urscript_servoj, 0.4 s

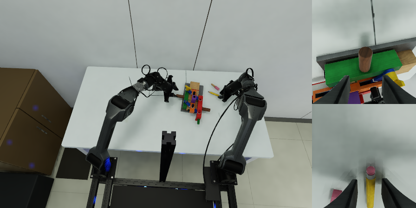R joints -16 132 -99 24 58 87, 467 -368 20, 15 30 -94, -90 43 0, 29. L joints -30 134 -111 -38 49 -88, 429 -65 91, 11 -63 -77, 96 -14 25, 39. Camera -179 21 1016, 49 3 -87, 4 -100 -1
servoj([-0.2801, 2.3063, -1.7293, 0.4160, 1.0161, 1.5260]) # right
rq_move(180) # right
servoj([-0.5157, 2.3409, -1.9323, -0.6633, 0.8485, -1.5298]) # left
rq_move(156) # left

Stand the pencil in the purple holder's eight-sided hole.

servoj([-0.2752, 2.3110, -1.7194, 0.4204, 1.0032, 1.5266]) # right
rq_move(196) # right
rq_move(154) # left
